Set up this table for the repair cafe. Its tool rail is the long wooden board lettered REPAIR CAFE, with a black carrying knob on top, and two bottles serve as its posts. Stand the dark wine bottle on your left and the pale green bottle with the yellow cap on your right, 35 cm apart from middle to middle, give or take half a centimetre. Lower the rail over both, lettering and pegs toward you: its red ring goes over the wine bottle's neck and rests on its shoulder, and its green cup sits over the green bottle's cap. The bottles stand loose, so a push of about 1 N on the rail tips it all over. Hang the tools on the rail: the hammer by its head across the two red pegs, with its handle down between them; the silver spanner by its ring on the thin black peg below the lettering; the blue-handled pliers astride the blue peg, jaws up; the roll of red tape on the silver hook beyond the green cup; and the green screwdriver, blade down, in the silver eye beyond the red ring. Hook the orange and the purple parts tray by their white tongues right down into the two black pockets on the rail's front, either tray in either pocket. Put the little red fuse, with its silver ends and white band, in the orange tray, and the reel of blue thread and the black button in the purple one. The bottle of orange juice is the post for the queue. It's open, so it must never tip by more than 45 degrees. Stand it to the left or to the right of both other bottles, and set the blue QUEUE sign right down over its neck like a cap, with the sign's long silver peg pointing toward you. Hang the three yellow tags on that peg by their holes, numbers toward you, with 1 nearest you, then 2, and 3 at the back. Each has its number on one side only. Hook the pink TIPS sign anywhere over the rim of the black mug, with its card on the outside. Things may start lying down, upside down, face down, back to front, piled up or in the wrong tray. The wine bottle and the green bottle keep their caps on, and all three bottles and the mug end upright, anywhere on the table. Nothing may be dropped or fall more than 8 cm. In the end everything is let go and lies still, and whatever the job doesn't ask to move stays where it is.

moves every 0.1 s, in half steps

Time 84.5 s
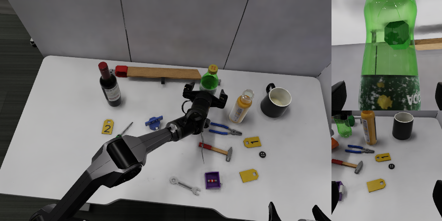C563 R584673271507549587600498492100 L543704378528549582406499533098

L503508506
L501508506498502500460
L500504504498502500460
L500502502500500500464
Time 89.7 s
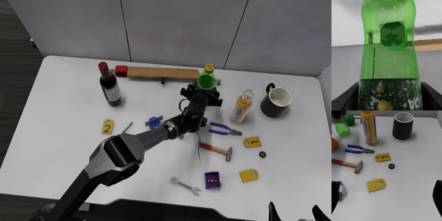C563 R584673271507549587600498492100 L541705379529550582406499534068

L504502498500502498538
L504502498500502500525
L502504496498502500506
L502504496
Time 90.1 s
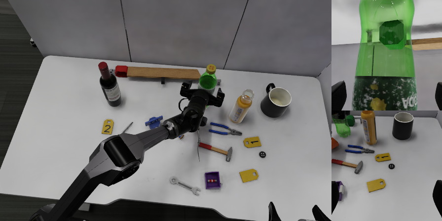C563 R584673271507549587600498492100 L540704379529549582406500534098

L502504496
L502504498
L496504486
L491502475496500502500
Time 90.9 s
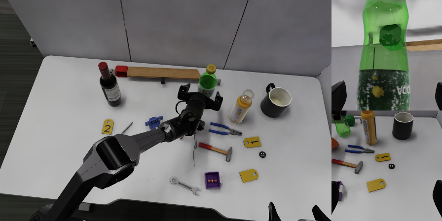C563 R584673271507549587600499492100 L538702374530551580406500535098

L493480463
L491482463
L490482467
L493488477
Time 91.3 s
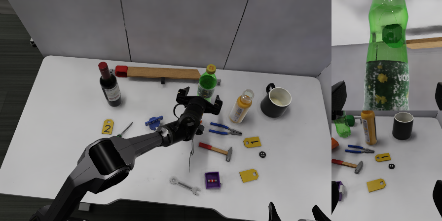C563 R584673271507549587600499492100 L537699369530551580406500535098

L494490481
L494492483
L496492480
L496490480
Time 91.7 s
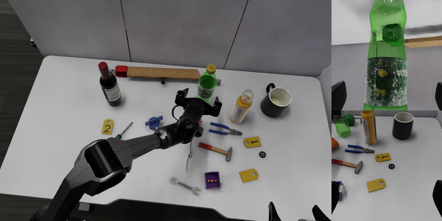C563 R584673271507549587600499492100 L536698366530551580406500535098

L496490480
L496490482
L496494486
L499496490
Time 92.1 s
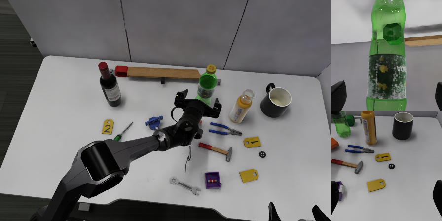C563 R584673271507549587600499492100 L535696364530551580406500535098

L499498494
L500500496
L500500496
L500500496
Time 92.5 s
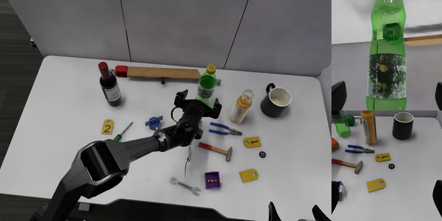C563 R584673271507549587600499492100 L535696364530551581406500535098

L500500496
hold
hold
hold
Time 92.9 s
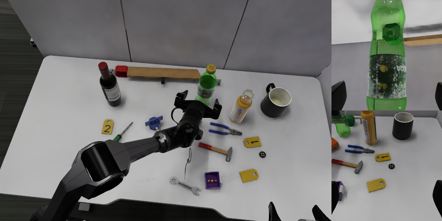C563 R584673271507549587600499492100 L535696363529551581406500535098

hold
L481490474490492499460
L464480450482484500460
L437486429472476499460
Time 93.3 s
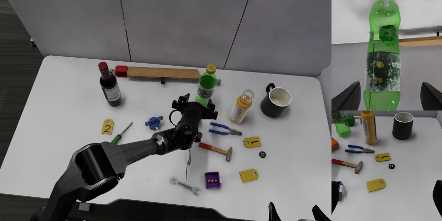C563 R584673271507549587600499492100 L531693359525555580404502529059

L420500419466472500468
L408520421464468500482
L402532423462468501494
L398542426462466501500
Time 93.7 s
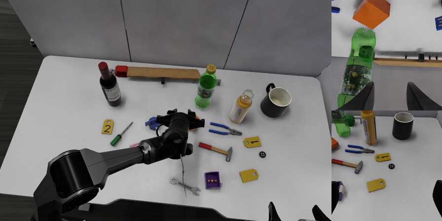C563 R584673271507549587600499492100 L516694346512569572401506510035

L396546426462466501500
L399552428462468501500
L401554429464466498500
L402560435463466496500
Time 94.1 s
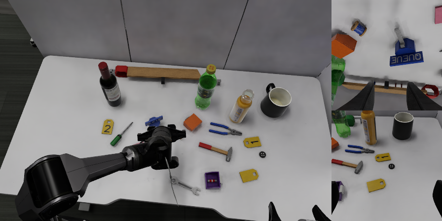C563 R584673271507549587600499492100 L499701333500582558400505492035

L402562441463464496500
L410570453464464498500
L419576460464466498500
L443572477469472498500
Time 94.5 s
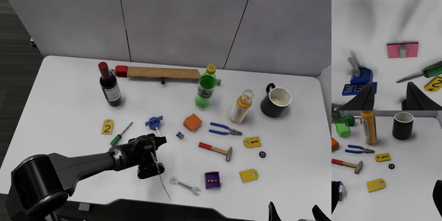C563 R584673271507549587600499492100 L485710326489590543403501474035

L463566490475478495500
L486546498485488496500
L496532498492494497500
L502520498
